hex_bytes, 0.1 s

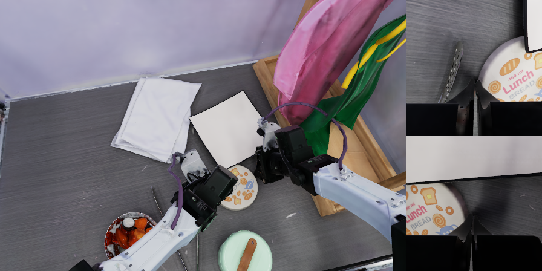R 166 752 236, -40 84 37, 89 26 38, 0. L 22 752 177, 1 84 54, 89 -26 38, 0. Camera 769, 0 90 43, 100 0 0

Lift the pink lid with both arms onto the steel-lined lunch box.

81D7E77F680F808808FFF81A84C7E17D480F7F1FFF
